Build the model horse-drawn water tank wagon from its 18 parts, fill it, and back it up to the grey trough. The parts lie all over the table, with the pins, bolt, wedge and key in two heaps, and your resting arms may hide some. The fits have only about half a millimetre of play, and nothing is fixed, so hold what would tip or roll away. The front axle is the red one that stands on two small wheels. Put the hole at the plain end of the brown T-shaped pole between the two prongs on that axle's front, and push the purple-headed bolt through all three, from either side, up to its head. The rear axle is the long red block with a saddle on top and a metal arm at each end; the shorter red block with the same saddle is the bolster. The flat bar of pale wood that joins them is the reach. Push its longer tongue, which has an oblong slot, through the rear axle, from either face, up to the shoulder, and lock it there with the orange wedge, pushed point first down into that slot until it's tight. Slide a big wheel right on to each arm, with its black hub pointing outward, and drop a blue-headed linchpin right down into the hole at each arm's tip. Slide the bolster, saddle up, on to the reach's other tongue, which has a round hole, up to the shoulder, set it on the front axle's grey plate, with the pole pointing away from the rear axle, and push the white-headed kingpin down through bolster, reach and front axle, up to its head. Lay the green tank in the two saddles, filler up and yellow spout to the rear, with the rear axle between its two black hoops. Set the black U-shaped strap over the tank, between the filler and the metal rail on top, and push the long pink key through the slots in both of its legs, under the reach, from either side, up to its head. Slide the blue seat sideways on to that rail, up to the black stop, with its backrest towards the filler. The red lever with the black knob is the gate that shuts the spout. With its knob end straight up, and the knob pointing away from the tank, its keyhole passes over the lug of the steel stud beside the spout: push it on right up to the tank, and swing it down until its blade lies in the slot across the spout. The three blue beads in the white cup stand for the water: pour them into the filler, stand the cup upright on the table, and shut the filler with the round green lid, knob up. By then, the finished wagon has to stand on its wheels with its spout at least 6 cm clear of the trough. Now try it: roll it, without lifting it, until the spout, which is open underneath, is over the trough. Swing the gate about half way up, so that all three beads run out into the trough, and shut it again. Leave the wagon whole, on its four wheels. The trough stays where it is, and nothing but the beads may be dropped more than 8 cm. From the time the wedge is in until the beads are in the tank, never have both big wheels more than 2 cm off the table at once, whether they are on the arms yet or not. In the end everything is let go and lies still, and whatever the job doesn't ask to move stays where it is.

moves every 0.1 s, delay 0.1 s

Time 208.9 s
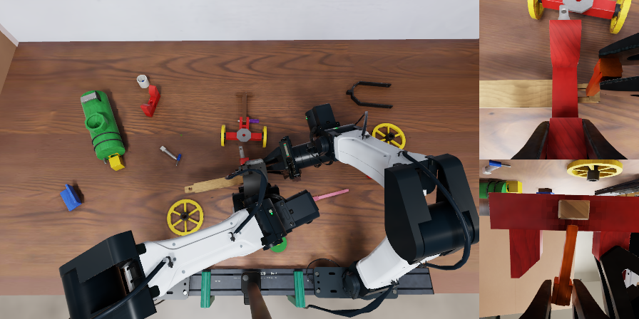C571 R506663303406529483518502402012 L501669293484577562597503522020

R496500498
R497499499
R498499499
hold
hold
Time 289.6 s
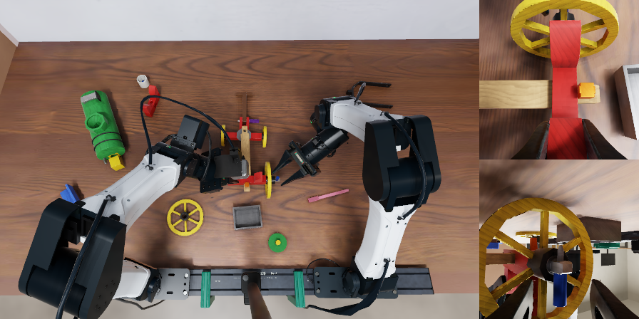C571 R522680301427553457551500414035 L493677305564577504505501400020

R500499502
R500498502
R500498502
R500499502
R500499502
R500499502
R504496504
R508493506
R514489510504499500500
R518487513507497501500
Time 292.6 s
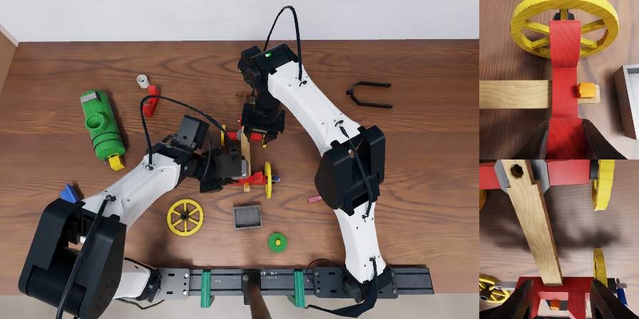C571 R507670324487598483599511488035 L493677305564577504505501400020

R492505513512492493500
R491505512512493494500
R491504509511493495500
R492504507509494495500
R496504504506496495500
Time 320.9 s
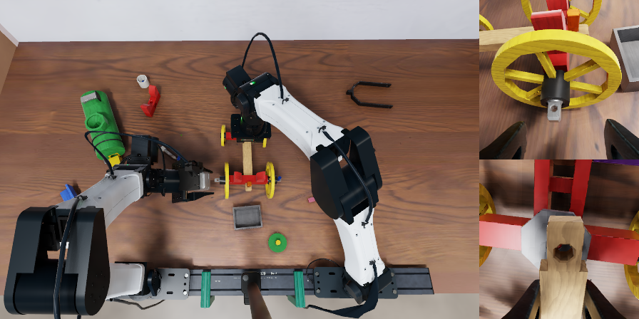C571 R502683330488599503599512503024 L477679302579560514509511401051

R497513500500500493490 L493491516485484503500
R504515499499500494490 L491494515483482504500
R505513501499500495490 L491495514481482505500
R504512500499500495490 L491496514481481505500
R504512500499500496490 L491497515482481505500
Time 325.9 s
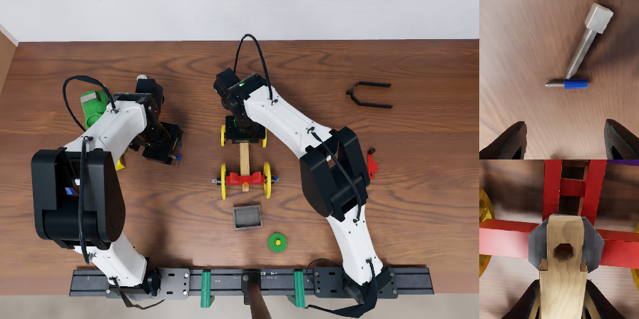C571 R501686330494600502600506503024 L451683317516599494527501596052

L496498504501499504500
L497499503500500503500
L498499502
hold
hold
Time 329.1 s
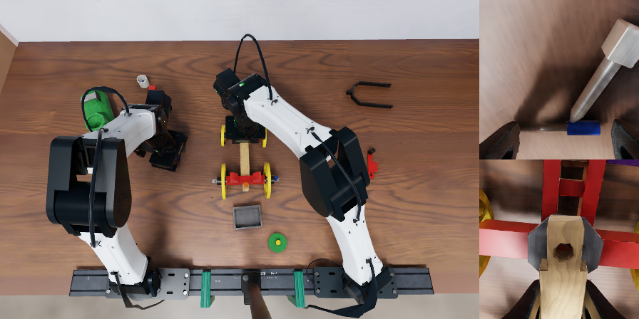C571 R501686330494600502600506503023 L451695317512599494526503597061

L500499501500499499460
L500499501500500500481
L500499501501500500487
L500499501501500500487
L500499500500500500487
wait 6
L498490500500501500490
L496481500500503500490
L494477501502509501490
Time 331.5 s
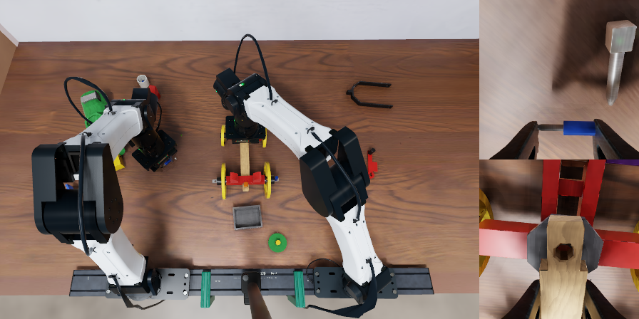C571 R501686330494600502600506503024 L442689312507599487570505571036

L481489506505529501490
L481491504504529501490
L481492502504529501490
L481495502503529500490
L481497500503529500490
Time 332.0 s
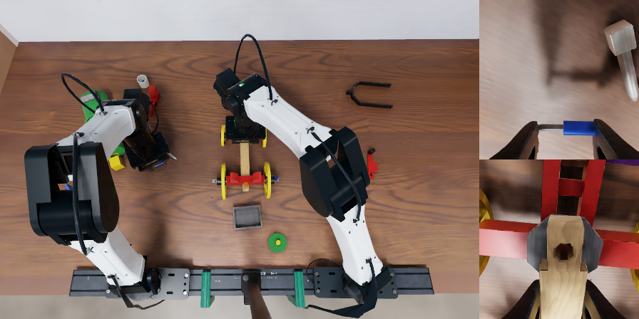C571 R501686330494600502600506503024 L435689312503599487591503542036

L482500498502530500490
L483503496501530500490
L485506495500526500490
L487508497500521500490
L489509498500516501490
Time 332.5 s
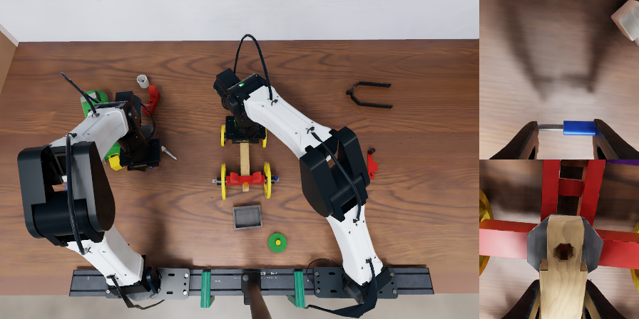C571 R501686330494600502600506503024 L430690311500599486599502514036

L492508498500511501490
L493509497499507500490
L494511497499505500490
L494512497499504500490
L495511497498503500490
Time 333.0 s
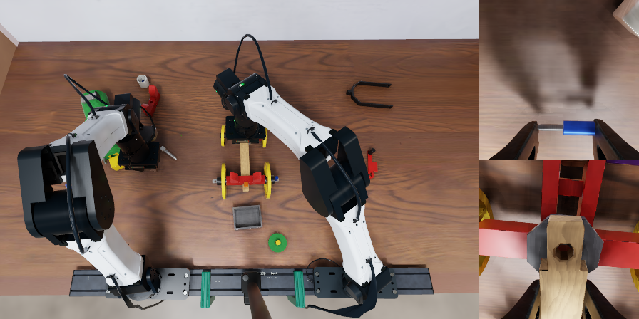C571 R501686330494600502600506503024 L429693312499599487600502502036

L495509498
L495506499
L495504500
L495503500
L495503500
L495503500
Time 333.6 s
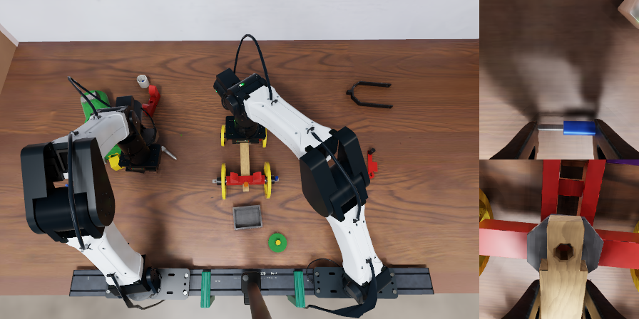C571 R501686330494600502600506503024 L428694311499599486600501500036

L496503500
L498502500
hold
hold
hold
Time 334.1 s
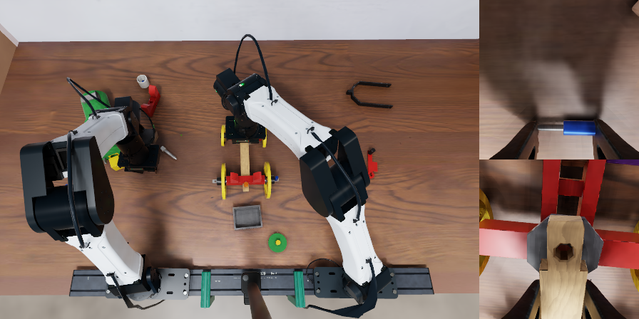C571 R501686330494600502600506503024 L427695311498599486600502500036

L500500500500500500531
L500500500500500500531
L500500500500500500519
hold
hold
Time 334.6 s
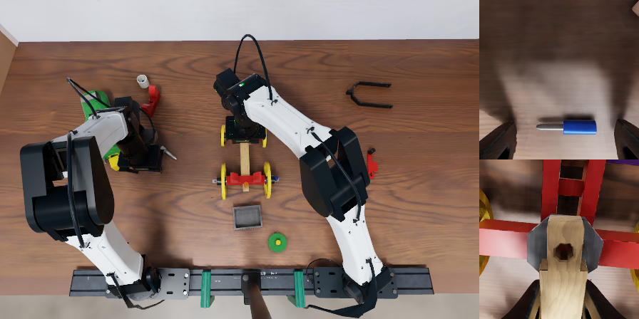C571 R501686330494600502600506503024 L427695311498599486600502500065

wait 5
L500494500
L500489500
L501481502
L502473504501499501500
L502471510504494505500
L502471513506489508500
L502477511506483511500
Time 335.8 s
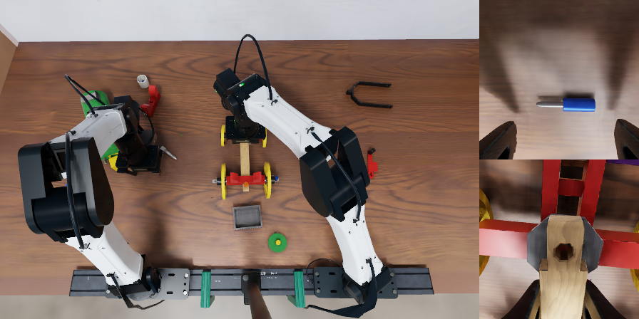C571 R501686330494600502600506503024 L427692309498598481600503502065

L504482509505480513500
L504485508506478514500
L504486507506477514500
L503486507507476515500
L503486506508475515500
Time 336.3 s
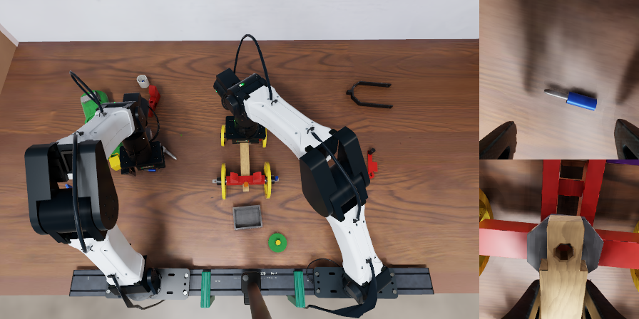C571 R501686330494600502600506503024 L429690309486597480594519528065

L503487506509475515500
L503487505510475515500
L503487504511476516500
L503488503511476516500
L503488502512476515500
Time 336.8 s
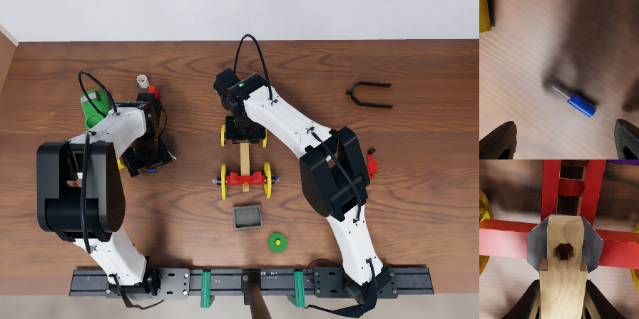C571 R501686330494600502600506503024 L431689309474595481578532553065

L502488501512476515500
L502488501513477515500
L503487502515477515500
L503487502516478515500
L503486503517478514500
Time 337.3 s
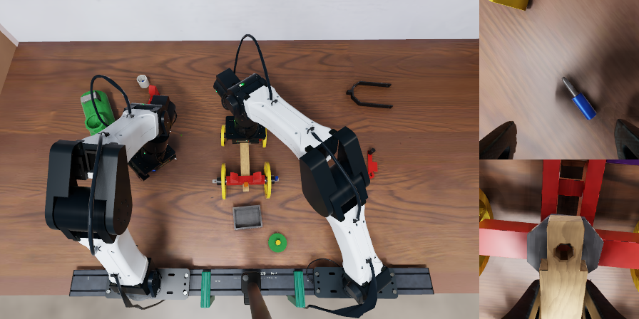C571 R501686330494600502600506503024 L432688307462591482555537575065

L503486504518478514500
L503485505519478514500
L503485505520479513500
L503486505520479513500
L503485504521480513500
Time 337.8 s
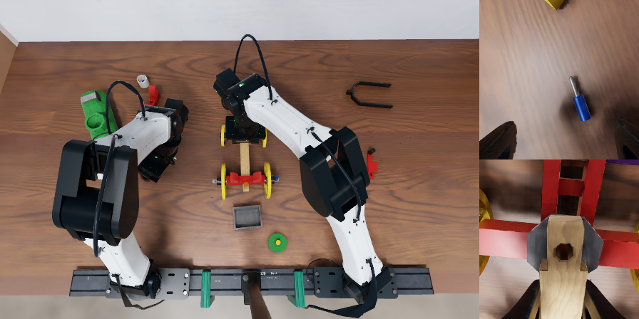C571 R501686330494600502600506503024 L434687308452587487528530591065

L504485504522481512500
L504485504522482511500
L503485505522482511500
L503485505519486509500
L503486504516489507500
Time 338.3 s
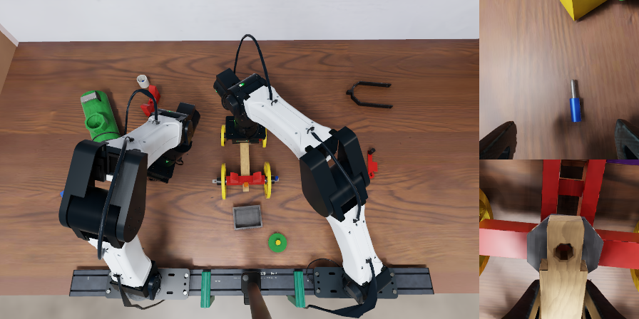C571 R501686330494600502600506503024 L436686309443582492505513599065

L502488503512493504500
L502489502509496503500
L502490502506499502500
L503489502505500502500
L503489503505501501500
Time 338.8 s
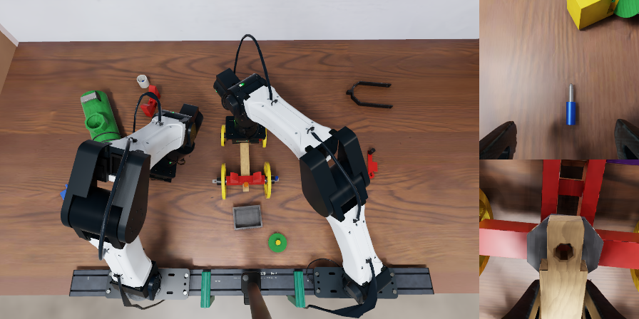C571 R501686330494600502600506503024 L436686309441580494498507600065

L504490503505501501500
L503492502504501501500
L501495501
L500498500
hold
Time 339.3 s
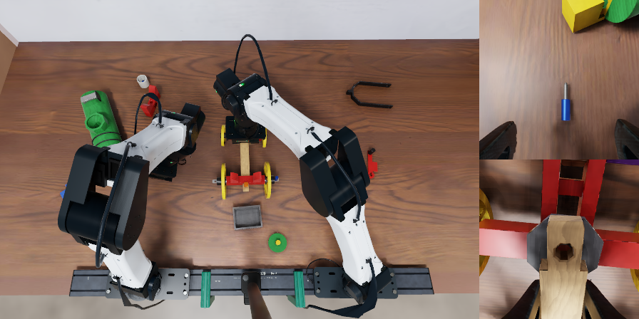C571 R501686330494600502600506503024 L437684310440580498499502600065

hold
hold
L497509500499500500468
L494516500499500500468
L493518499498500500484
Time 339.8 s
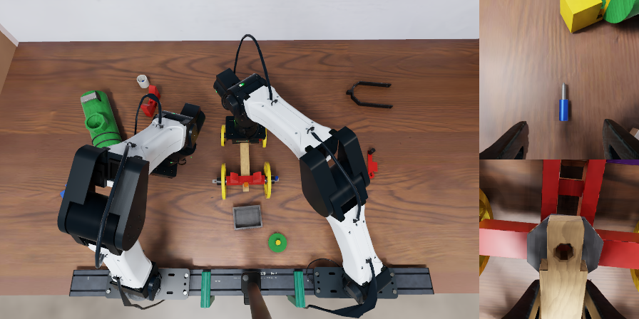C571 R501686330494600502600506503024 L437685311440580500499499600034

L492519497497501500500
L491520496495500501500
L490521495494500501500
L491518495494500501500
L491516495494500501500
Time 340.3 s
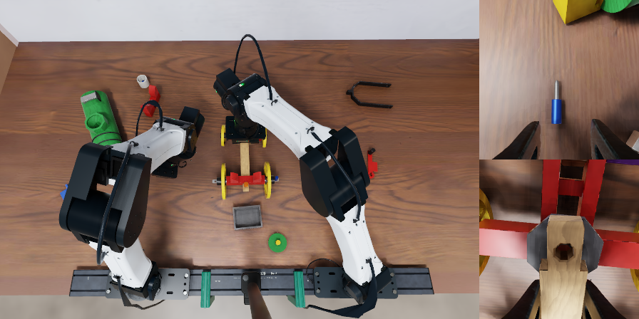C571 R501686330494600502600506503024 L436689311441580502500498600033

L491516495495500501500
L491517495495500501500
L491516494494500501500
L492516495494499501500
L492514495494499501500
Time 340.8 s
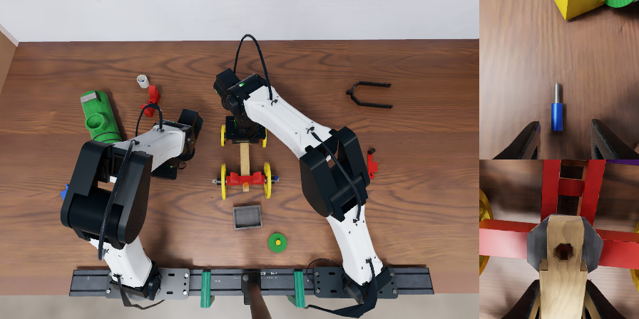C571 R501686330494600502600506503024 L435692311441580502500498600033

L492513495495499501500
L493511496496499501500
L493511496495500501500
L493510495495500501500
L494510495495500501500
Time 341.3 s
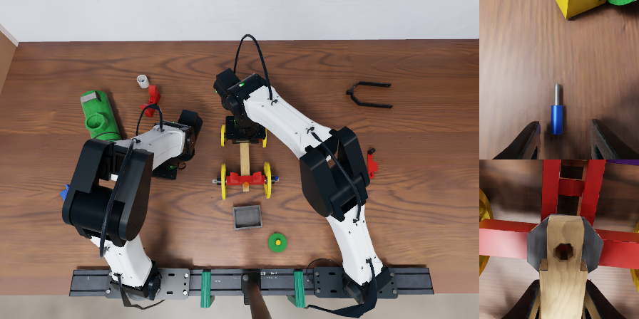C571 R501686330494600502600506503024 L435693311440580502500498600033

L494510495495499501500
L494510495495499501500
L495507497496499501500
L497503499
hold
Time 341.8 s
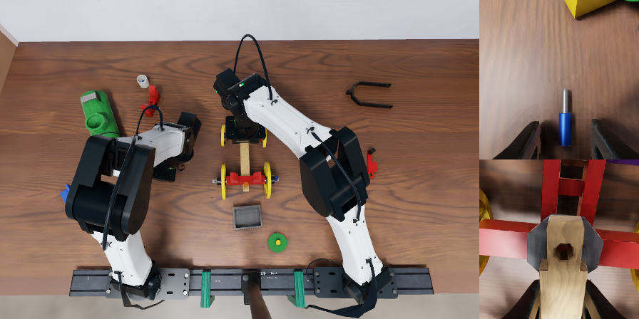C571 R501686330494600502600506503024 L434695310440580498500502600033

L500500502
L500500502
L500499502
L500499502
L501499503
L501499503
L501499502
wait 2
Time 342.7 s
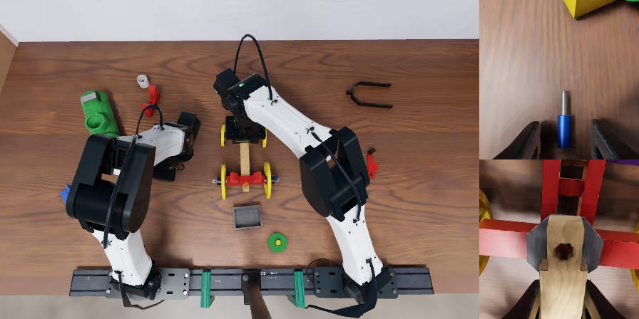C571 R501686330494600502600506503024 L433695310440580498500502600033

hold
L500499501500500500467
L500500501500500500467
L500500500500500500490
L500501499500500499494
L500501499500500499494
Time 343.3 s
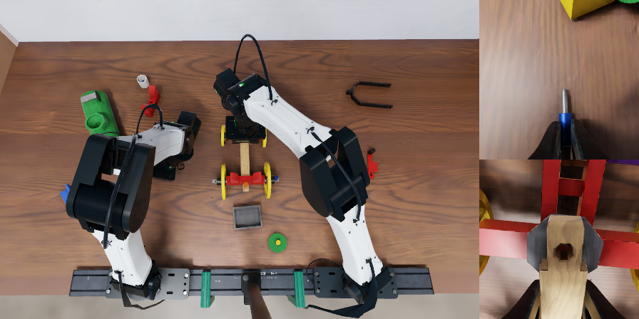C571 R501686330494600502600506503024 L433695311440580498500502600007

L500501498500500499494
L500501498
L500500498
L500500498
L501500498
L501500498
L501500498
L502491496499500498494
L502481495498499497494
L508477493498498491494
L512475496500498486494
L519479498501497480494
L524483497500497476494
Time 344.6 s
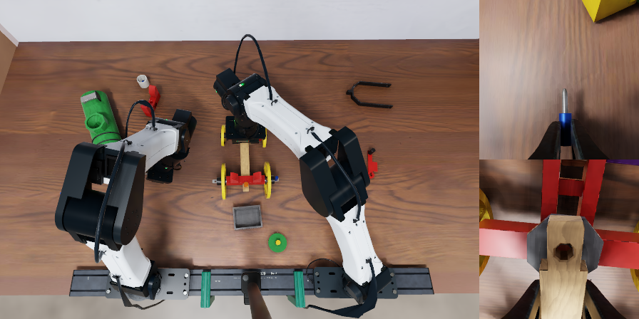C571 R501686330494600502600506503024 L435689305449586492497508600007

L528487497500497474494
L531488497500497473494
L533487498500497472494
L534486498501497472494
L535485499502498471494
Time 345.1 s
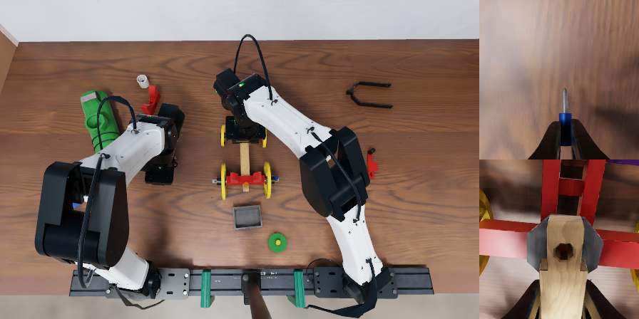C571 R501686330494600502600506503024 L444686301479597487495513599007

L536484499502498471494
L536484497501498471494
L536485496501498471494
L536484495501499471494
L535484494502499471494
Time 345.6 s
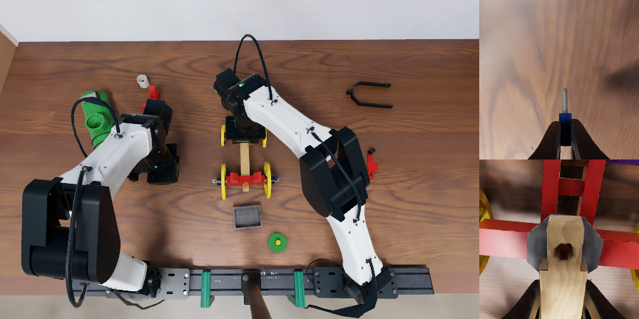C571 R501686330494600502600506503024 L455681301513599489496512599007

L535484494502499471494
L534483495503499470494
L534482497504499470494
L533480498505499470494
L532479499505500470494
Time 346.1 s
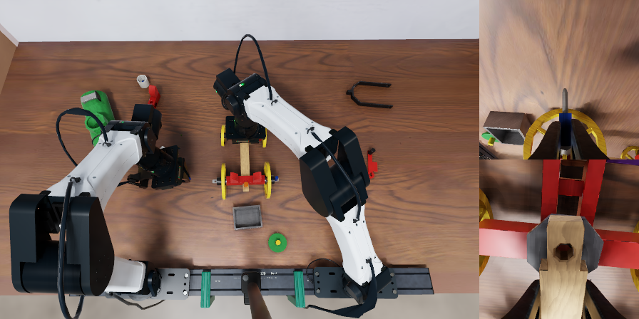C571 R501686330494600502600506503024 L464677298542590491497512599007

L531479499505500470494
L529480500506500471494
L527481499507499471494
L525485499506499476494
L523489498504500481494
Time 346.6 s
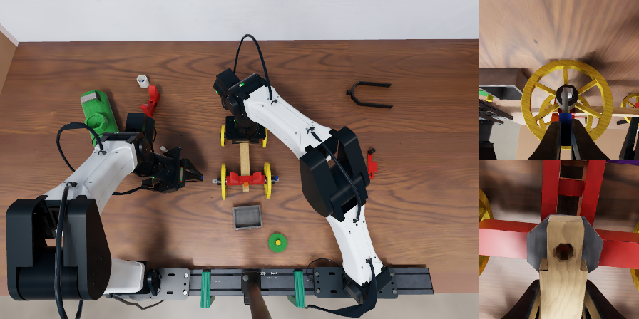C571 R501686330494600502600506503024 L473674298571571498498504600007

L520491499502501486494
L516492498501501490494
L514495498500500493494
L514498497499500494494
L515499497498500495494
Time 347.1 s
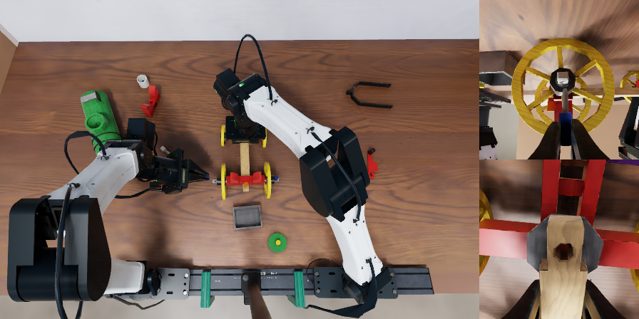C571 R501686330494600502600506503024 L476674299577564502498500600007

L514498497497500496494
L512498497497500497494
L510498497497500497494
L509498497498500497494
L508497497498501497494
